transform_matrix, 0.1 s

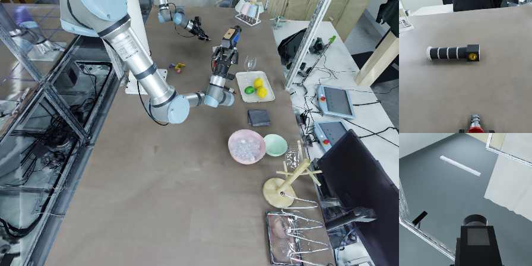R 538 -191 437, 26 65 71, -85 50 -15, 51. L 409 561 24, 79 14 -60, 9 -99 -11, 30. Camera 439 -1150 1009, -3 58 -82, 100 6 0
right matrix: 0.452 -0.852 0.262 0.538 0.567 0.502 0.653 -0.191 -0.688 -0.147 0.710 0.437; gripper: 0.051
left matrix: 0.605 0.092 0.791 0.409 -0.033 -0.990 0.141 0.561 0.795 -0.111 -0.596 0.024; gripper: 0.030

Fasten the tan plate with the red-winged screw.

right matrix: 0.452 -0.853 0.262 0.538 0.567 0.501 0.654 -0.191 -0.689 -0.147 0.710 0.437; gripper: 0.011
left matrix: 0.603 0.092 0.792 0.414 -0.031 -0.990 0.139 0.562 0.797 -0.109 -0.594 0.021
